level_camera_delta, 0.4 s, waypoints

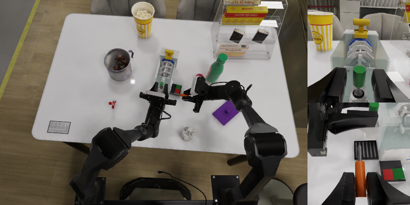R 153 850 382, -74 65 20, 26 0 96, 11. L 41 842 425, 23 7 97, 97 2 -23, 28. Camera 978, 1 92 38, 100 -1 0

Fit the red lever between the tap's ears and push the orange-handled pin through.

R500500500500500500489 L439496462463510502501
